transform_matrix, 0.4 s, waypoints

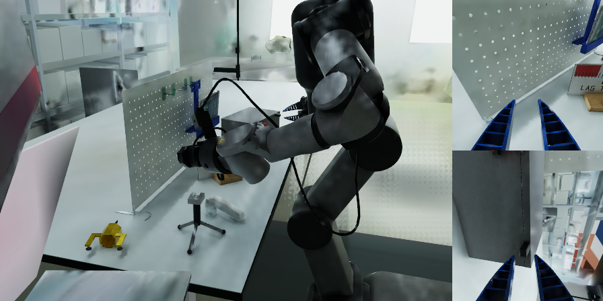R 174 -484 146, 93 -25 -27, 27 -6 96, 25. L 353 233 199, 74 -62 -26, -64 -77 0, 29. Camera -49 1175 575, 27 -90 -34, -96 -29 0
right matrix: 0.255 0.265 0.930 0.174 0.967 -0.062 -0.247 -0.484 -0.008 0.962 -0.272 0.146; gripper: 0.025
left matrix: 0.199 -0.639 0.743 0.353 -0.161 -0.770 -0.618 0.233 0.967 0.003 -0.256 0.199; gripper: 0.029

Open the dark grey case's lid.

right matrix: 0.274 0.253 0.928 0.183 0.962 -0.075 -0.264 -0.488 0.003 0.965 -0.264 0.142; gripper: 0.024
left matrix: 0.198 -0.639 0.744 0.353 -0.160 -0.769 -0.618 0.233 0.967 0.003 -0.255 0.199; gripper: 0.030
